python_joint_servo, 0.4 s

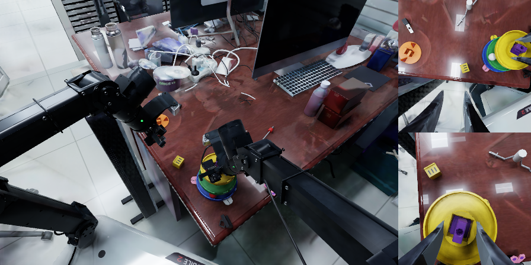R joints 45 97 76 -38 0 -3, 298 3 103, 34 37 -86, 75 -66 0, 48. L joints -19 74 76 -63 1 14, 288 193 184, 40 -18 -90, -53 -85 -6, 32. Camera -43 -61 654, 61 24 -75, 36 -93 0
right.servo_j([0.788, 1.696, 1.326, -0.656, -0.008, -0.046])
right.gripper.move(0.048)
left.servo_j([-0.338, 1.289, 1.325, -1.106, 0.026, 0.236])
left.gripper.move(0.032)

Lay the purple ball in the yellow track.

right.servo_j([0.787, 1.711, 1.288, -0.608, -0.009, -0.046])
right.gripper.move(0.004)
